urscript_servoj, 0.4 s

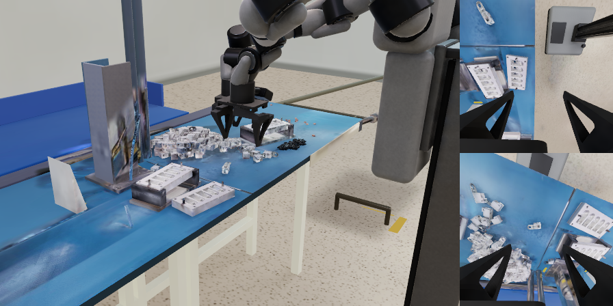R joints -59 7 -61 -60 -54 -63 -57, 454 35 140, -3 6 -100, -31 95 6, 89. L joints -54 73 -74 -140 -6 59 -57, 307 189 181, 0 1 -100, -100 -3 0, 89. Camera -277 1014 537, 56 -75 -36, -80 -60 1
servoj([-1.0315, 0.1297, -1.0733, -1.0450, -0.9466, -1.1078, -1.0025]) # right
rq_move(3) # right
servoj([-0.9338, 1.2702, -1.2866, -2.4506, -0.1015, 1.0211, -0.9994]) # left
rq_move(1) # left

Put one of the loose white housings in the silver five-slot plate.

servoj([-1.0651, 0.1133, -1.1218, -1.0316, -0.9643, -1.0998, -0.9974]) # right
rq_move(4) # right
rq_move(2) # left
